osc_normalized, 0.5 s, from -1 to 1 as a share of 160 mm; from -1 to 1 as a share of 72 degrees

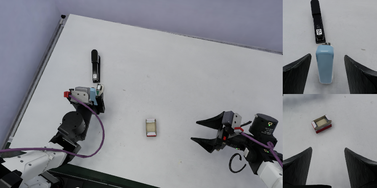R 295 -163 113, 18 96 -19, 96 -21 -16, 65. L 363 253 86, 98 9 -18, 9 -100 2, 64. Camera 151 14 763, 34 7 -94, 21 -98 0

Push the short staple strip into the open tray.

[0.000, 0.000, 0.000, 0.000, 0.000, 0.000, -0.41, -0.006, 0.004, -0.008, -0.001, 0.005, 0.002, -0.36]
